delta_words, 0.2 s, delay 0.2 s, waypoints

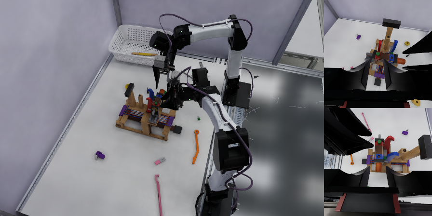R -4 840 701, -25 49 -83, -96 -2 28, 45. L -1 829 612, -95 28 10, 11 -1 99, 36. Camera 1074, -1 82 57, 100 1 0

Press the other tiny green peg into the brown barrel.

R right 14 up 15 away 43 ccw 1 tipleft 16 open 4 L right 32 down 9 near 22 tipaway 9 ccw 4 tipright 9 open 24
